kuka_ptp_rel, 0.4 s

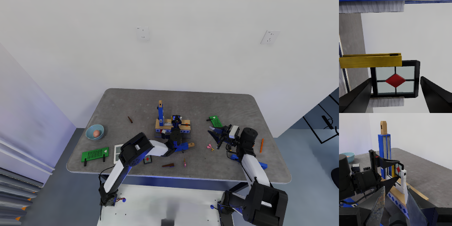R joints -14 70 37 17 -70 -15, 324 -214 242, 54 83 -13, 84 -55 -4, 24. L joints -51 129 70 63 -51 -86, 450 -30 153, 100 0 0, 0 -1 100, 60. Camera -105 -5 890, 64 3 -77, 5 -100 1

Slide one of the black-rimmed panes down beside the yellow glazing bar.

L: PTP_REL {A1 0.05, A2 1.63, A3 -0.21, A4 1.80, A5 0.06, A6 0.00}
L: GRIP(58.9)
